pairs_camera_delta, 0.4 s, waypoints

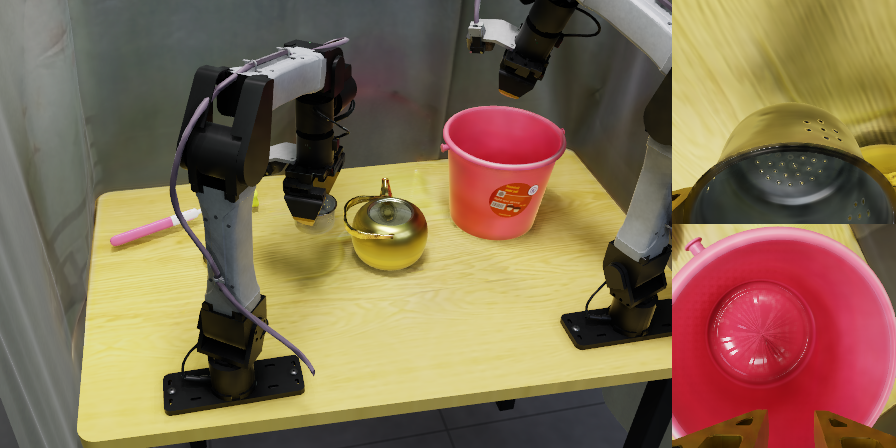R 285 -227 1229, -20 54 82, 35 -74 57, 17. L -34 -30 1201, -2 83 56, 26 -54 80, 72. Camera 852, 0 -79 -61

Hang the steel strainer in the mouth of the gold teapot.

R: position x=+0 y=+0 z=+0 rotation rx=+0.0 ry=-0.1 rz=+0.0 grip=+1 | L: position x=+70 y=-50 z=+18 rotation rx=-0.5 ry=+11.3 rz=+8.4 grip=-4
